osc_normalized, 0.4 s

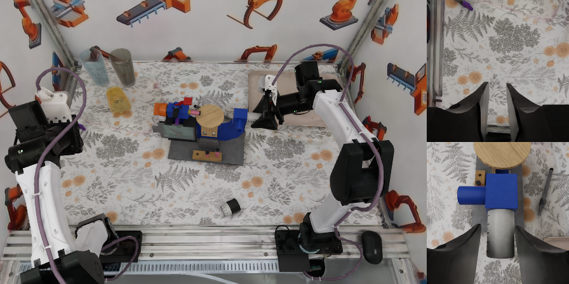R 336 -141 204, 8 89 -46, 100 -9 1, 43. L 236 374 232, 71 6 -71, 9 -100 0, 22. Camera -172 7 954, 49 -2 -87, -1 -100 2

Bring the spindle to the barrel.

[0.001, 0.009, 0.004, 0.000, 0.000, 0.000, 0.01, 0.000, 0.000, 0.000, 0.000, 0.000, 0.000, 0.56]
